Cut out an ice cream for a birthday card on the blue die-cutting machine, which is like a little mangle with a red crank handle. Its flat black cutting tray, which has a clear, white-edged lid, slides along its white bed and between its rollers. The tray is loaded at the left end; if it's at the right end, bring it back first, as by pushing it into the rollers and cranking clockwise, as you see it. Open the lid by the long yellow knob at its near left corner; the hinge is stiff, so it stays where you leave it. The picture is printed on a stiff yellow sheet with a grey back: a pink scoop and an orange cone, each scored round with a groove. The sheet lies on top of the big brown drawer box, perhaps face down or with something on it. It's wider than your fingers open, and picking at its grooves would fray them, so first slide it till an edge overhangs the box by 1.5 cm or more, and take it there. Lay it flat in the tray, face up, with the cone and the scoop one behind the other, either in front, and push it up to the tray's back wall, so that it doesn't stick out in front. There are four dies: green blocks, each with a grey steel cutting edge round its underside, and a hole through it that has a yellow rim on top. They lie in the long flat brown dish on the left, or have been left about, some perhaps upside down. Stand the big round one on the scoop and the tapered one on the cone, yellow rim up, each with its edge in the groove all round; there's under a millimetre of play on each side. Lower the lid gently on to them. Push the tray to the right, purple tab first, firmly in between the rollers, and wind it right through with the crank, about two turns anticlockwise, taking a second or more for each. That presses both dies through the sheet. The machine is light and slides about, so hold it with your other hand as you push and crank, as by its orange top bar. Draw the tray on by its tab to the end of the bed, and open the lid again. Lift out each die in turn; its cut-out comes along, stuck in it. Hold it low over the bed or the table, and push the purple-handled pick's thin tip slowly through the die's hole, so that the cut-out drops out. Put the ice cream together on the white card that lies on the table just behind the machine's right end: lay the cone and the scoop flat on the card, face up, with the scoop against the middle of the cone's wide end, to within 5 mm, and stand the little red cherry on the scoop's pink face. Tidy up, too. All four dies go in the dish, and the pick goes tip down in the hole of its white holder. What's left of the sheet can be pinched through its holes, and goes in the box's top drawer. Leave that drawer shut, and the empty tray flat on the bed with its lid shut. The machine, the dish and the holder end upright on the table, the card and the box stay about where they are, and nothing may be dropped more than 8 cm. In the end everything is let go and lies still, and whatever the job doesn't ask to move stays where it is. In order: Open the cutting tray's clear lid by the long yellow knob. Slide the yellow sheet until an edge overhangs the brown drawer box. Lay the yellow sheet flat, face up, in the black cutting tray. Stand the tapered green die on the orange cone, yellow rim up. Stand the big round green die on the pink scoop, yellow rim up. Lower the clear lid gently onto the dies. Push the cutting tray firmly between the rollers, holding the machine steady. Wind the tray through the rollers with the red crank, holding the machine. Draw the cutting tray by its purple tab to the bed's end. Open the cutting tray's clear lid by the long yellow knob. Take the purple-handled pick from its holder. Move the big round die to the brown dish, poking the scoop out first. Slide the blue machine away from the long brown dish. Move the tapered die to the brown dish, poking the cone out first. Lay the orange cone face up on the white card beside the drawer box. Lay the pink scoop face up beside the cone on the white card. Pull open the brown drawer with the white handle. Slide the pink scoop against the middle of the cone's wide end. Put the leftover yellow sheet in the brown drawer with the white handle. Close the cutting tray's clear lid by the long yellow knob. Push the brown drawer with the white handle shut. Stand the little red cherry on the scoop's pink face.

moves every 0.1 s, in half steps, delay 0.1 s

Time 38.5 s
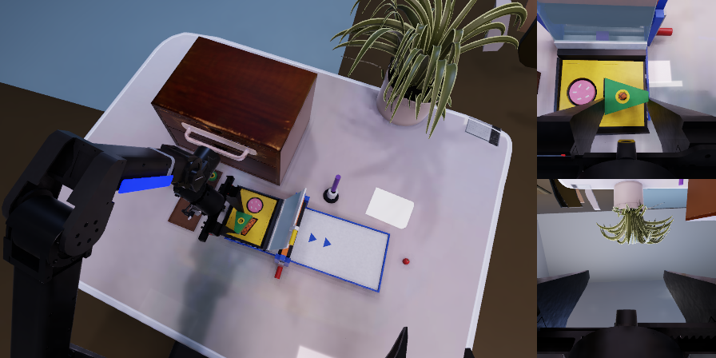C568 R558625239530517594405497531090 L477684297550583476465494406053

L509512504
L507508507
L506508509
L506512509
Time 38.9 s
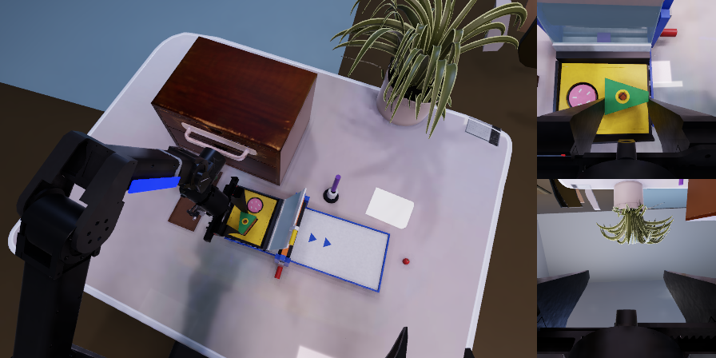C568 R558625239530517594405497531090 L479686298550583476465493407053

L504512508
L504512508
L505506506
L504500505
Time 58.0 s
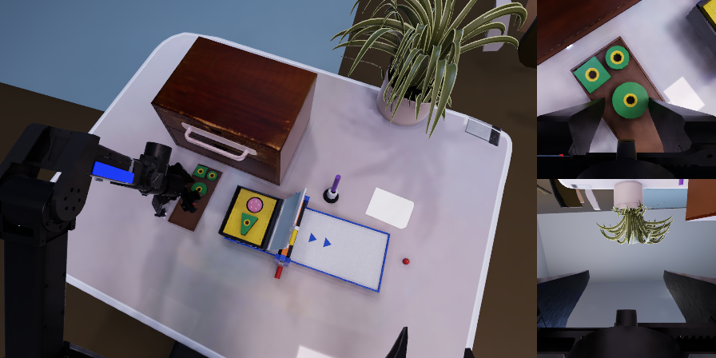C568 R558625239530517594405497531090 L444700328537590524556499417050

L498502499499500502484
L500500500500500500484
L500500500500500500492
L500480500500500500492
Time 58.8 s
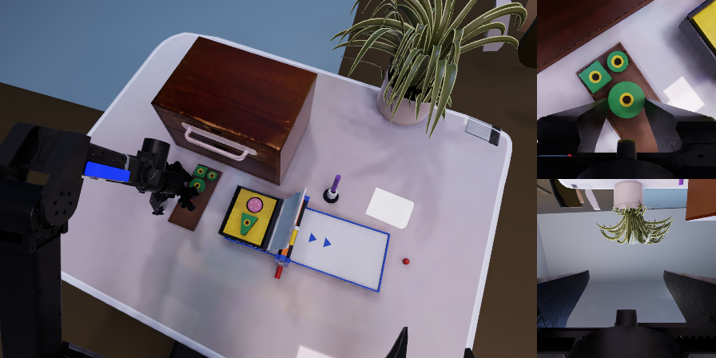C568 R558625239530517594405497531090 L444695328537590524556499417045

L562472465501528491490
L588468449503538488490
L603464437505544486490
L607464432506546485490
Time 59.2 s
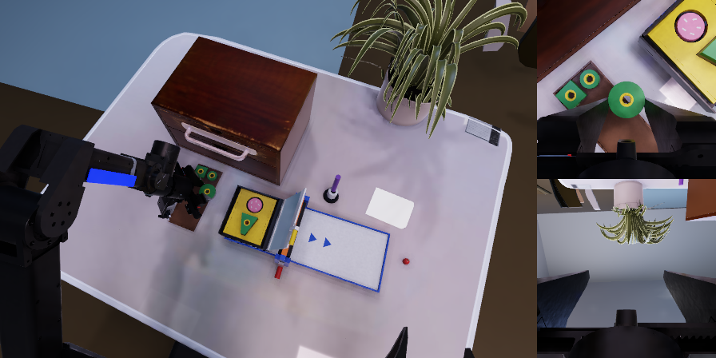C568 R558625239530517594405497531090 L458690318545588516538497408045

L607462435506546485490
L602466453507542486490
L594468472506540487490
L566480492504528491490
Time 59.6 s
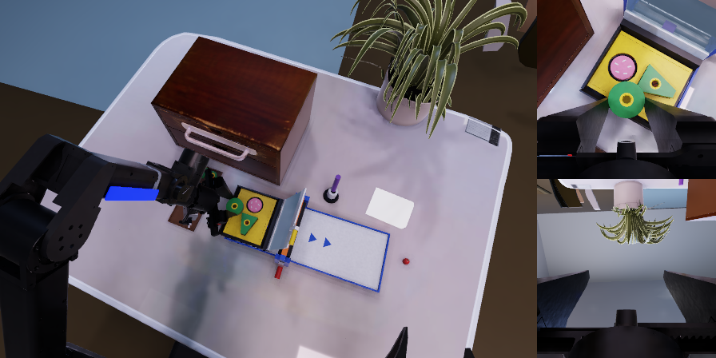C568 R558625239530517594405497531090 L475685309554584506515498401045

L540494501502518494490
L520514509499508497490
L518522517
L515524525
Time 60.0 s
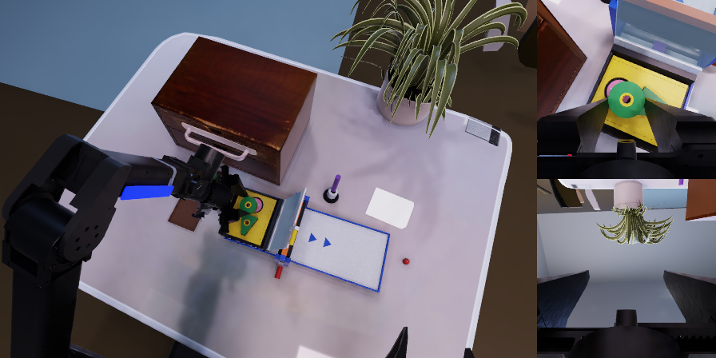C568 R558625239530517594405497531090 L482686311557582502505499400045

L514524526
L510512514
L505502503
L503496499
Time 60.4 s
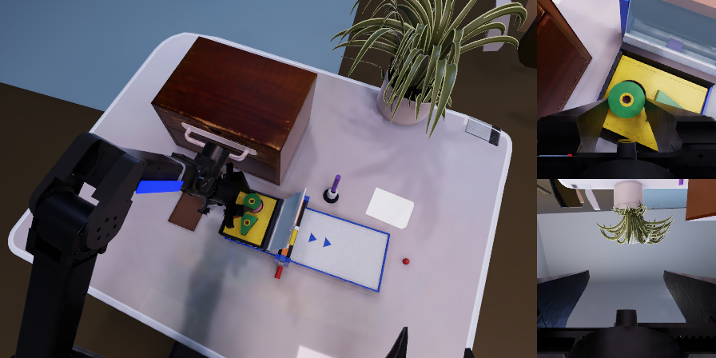C568 R558625239530517594405497531090 L484689314557582502505499400045

L503496499
L503496499
L504496498
L503498499
hold
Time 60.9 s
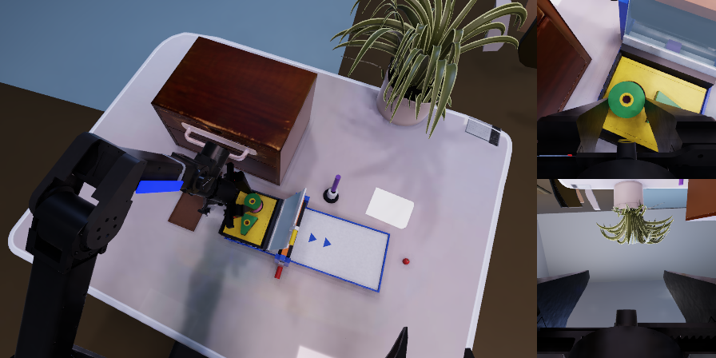C568 R558625239530517594405497531090 L484689314557582501504499400045

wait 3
L502500497
L505500493
L503502495
hold
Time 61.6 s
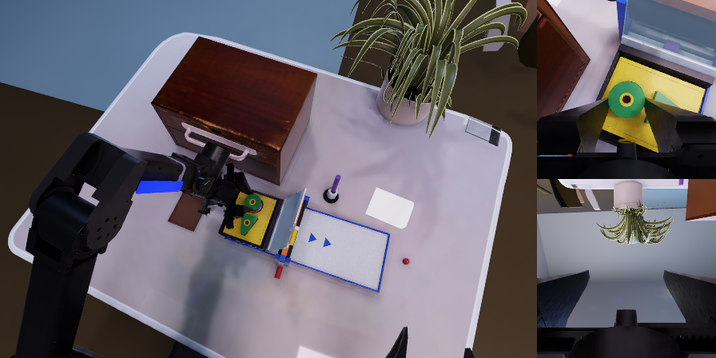C568 R558625239530517594405497531090 L484689313557582501504498400045

L502502501
L501504503
L499508502
L500508500
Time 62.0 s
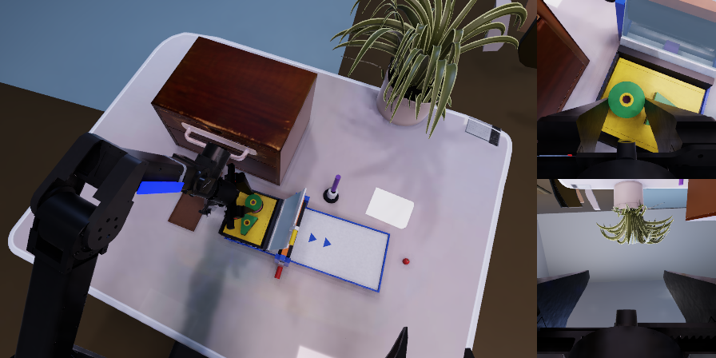C568 R558625239530517594405497531090 L485690313558582501503499400045

L501508503
L501506503
L499506502
L499506502
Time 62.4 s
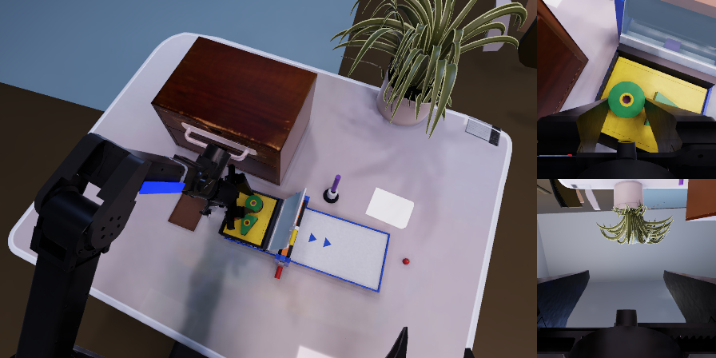C568 R558625239530517594405497531090 L485691313558581501503499400045

L499506502
L499504502
L497504501
L497504501
L497504501
hold
L498500499
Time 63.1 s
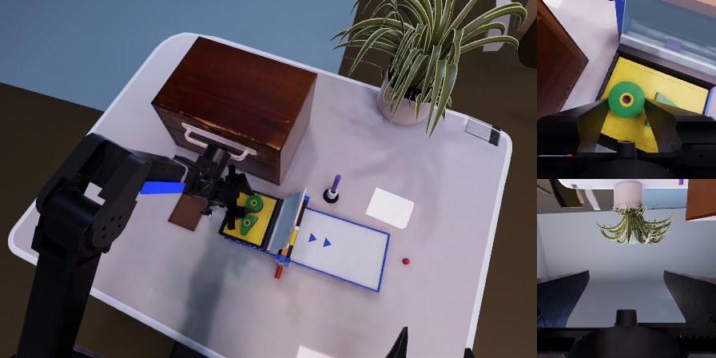C568 R558625239530517594405497531090 L485691313558581501503499400045

L498498499
L498498499499500502514
L498498499499500502510
L500492500500500500506
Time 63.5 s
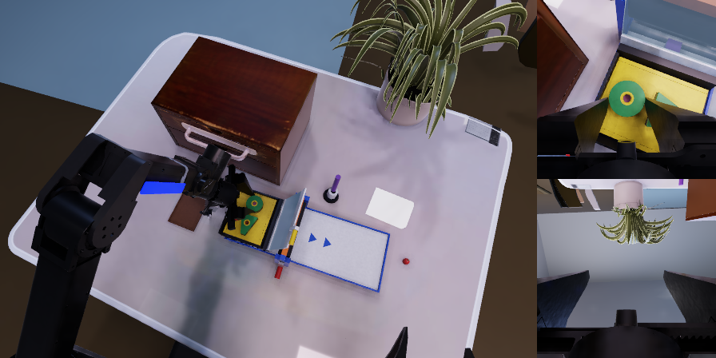C568 R558625239530517594405497531090 L485691313558582502504499400055

L501484498
L496468485
L493456471
L499450466506510502500
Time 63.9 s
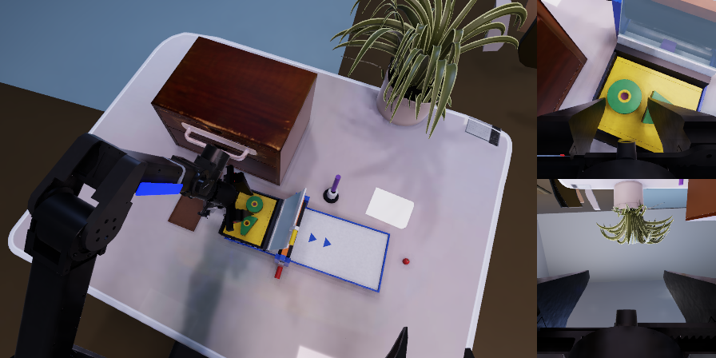C568 R558625239530517594405497531090 L484687310557582501504499400055

L505448465513520502500
L523436460534554506492
L536426454551582510492
L545420451560600512490
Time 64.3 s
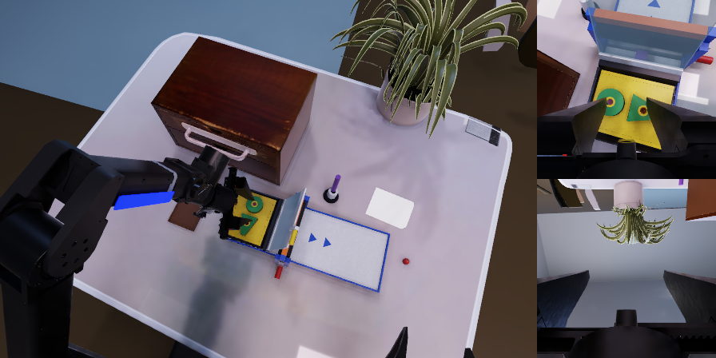C568 R558625239530517594405497531090 L487676303555584499476515404047

L544422450560604512493
L540424452559604509491
L541422450559604509494
L543420452558606508491
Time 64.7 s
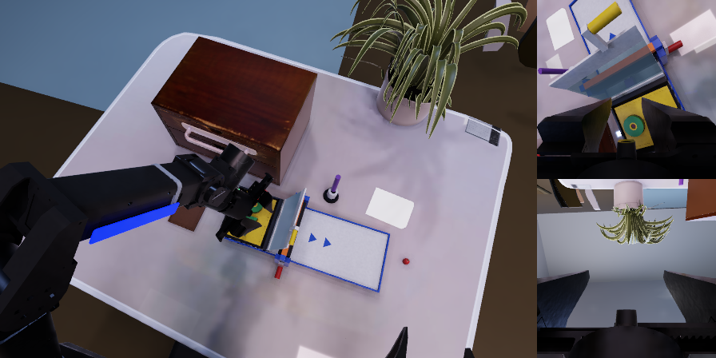C568 R558625239530517594405497531090 L495664294550587496429538441038

L542420453558606508493
L531434461547590505493
L524448468538576504500
L515468481527552504500
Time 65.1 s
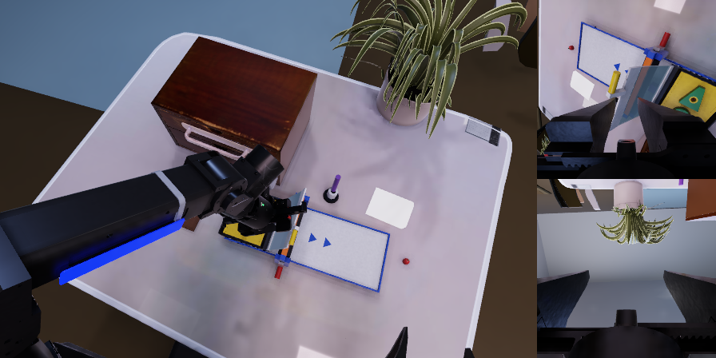C568 R558625239530517594405497531090 L503651286544590495411544505028

L512480489521538502500
L511492495513520499500
L514500497507510497500
L518512498504504498500
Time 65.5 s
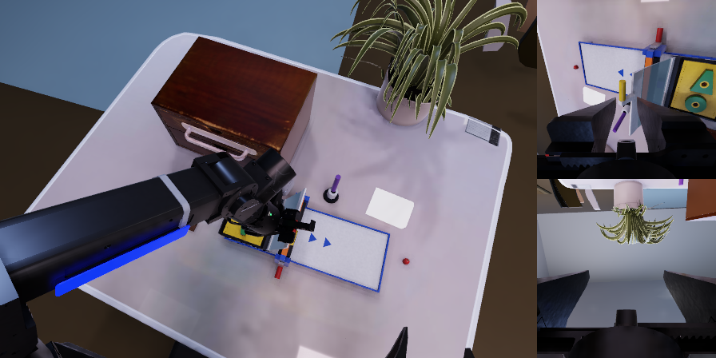C568 R558625239530517594405497531090 L505649283541591495413541528027

L521524497
L516516498
L509502504
L505494506
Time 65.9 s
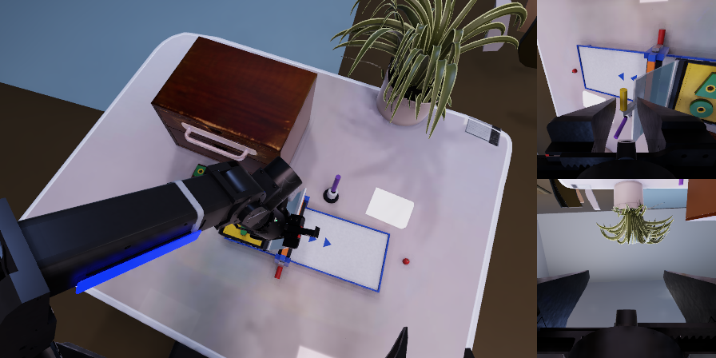C568 R558625239530517594405497531090 L506653282541591494413541529027

L507492505
L505492506
L504494505
L505494503
L505494503
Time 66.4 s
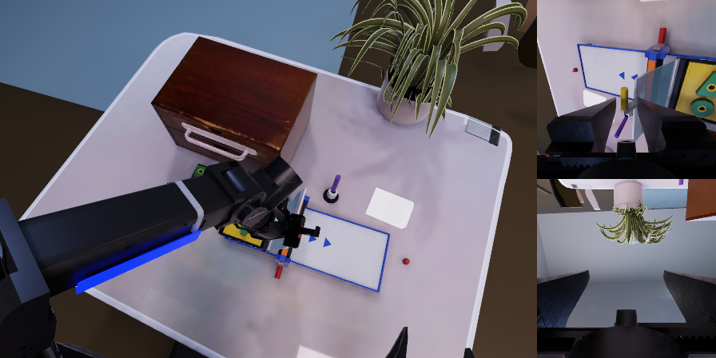C568 R558625239530517594405497531090 L507653282541591495413541529027

L502496501
hold
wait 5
R500480500 L504510498
R502460501 L509520497
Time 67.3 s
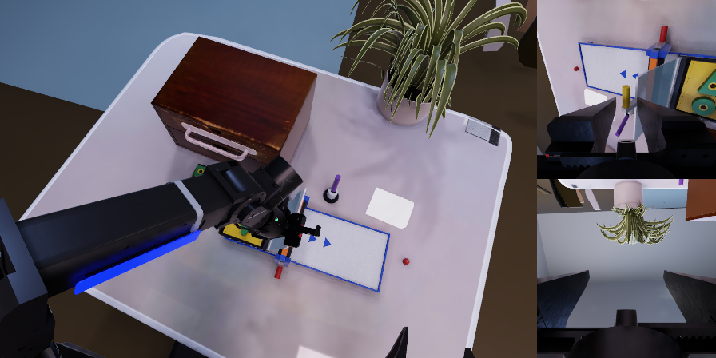C568 R558626239530518594405497531090 L507653283542591496414542529027

R502458501 L511524495
R502462501 L508524496
R499476502 L504516498
R499478502 L501510498
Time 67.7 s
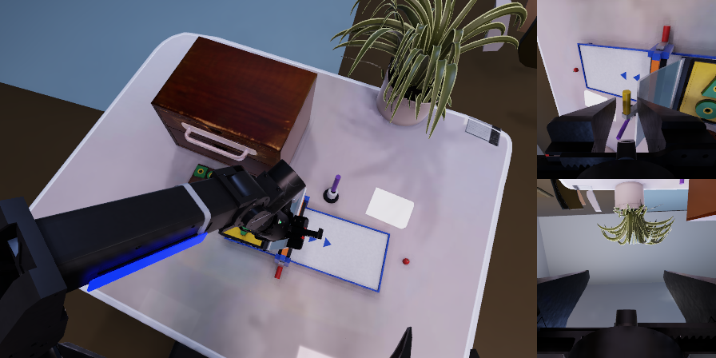C568 R558623239531519593405497532090 L509655282542590496414542530027

R498480503 L501506498500500500473
R499480504501498498500 L499506497500500500473
R497514522483496503486 L499504497500500500487
R492548540467494506486 L499504497499500502491
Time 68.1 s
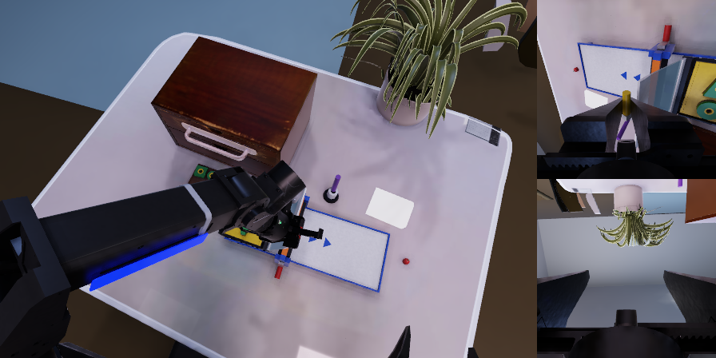C568 R558624240529523593405497531087 L509656282543590496414542530010

R488572553459492506479 L489500502501500503491
R493576560461494505486 L477498506501500506491
R494576566461492505479 L448492516502500511491
R493574570462492506485 L427486525503500514491
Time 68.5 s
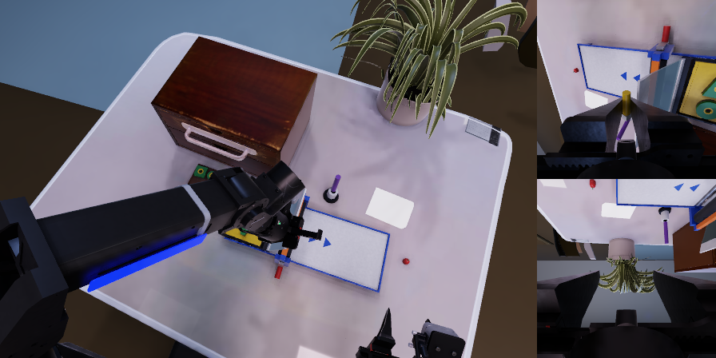C568 R554646248521558579403501525058 L507655282542591496414541531010

R492580572461492507478 L403492536506498516491
R492588569458492508485 L394500539505498518491
R491592566456492508479 L388516540505498521491
R489598563453492509486 L384530542507498522491
